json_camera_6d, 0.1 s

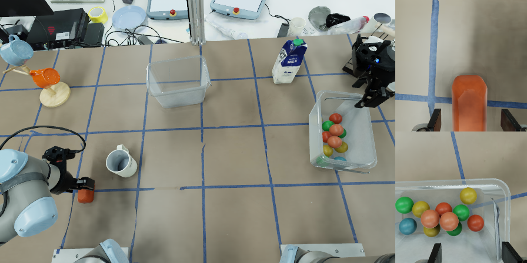R 488 -109 656, 5 41 91, 20 -90 39, 71. L -407 202 756, 6 41 91, 99 -11 -2, 71. Camera 795, -5 -41 -91
{"right": {"position": [0.488, -0.109, 0.656], "rotation": [-0.979, -0.156, 0.129, 0.195, -0.898, 0.394], "gripper": 0.071}, "left": {"position": [-0.407, 0.202, 0.756], "rotation": [-0.093, -0.903, 0.418, 0.994, -0.110, -0.016], "gripper": 0.071}}

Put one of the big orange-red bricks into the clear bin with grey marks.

{"right": {"position": [0.488, -0.109, 0.656], "rotation": [-0.979, -0.156, 0.129, 0.195, -0.899, 0.392], "gripper": 0.071}, "left": {"position": [-0.406, 0.212, 0.777], "rotation": [-0.094, -0.903, 0.419, 0.994, -0.111, -0.016], "gripper": 0.071}}
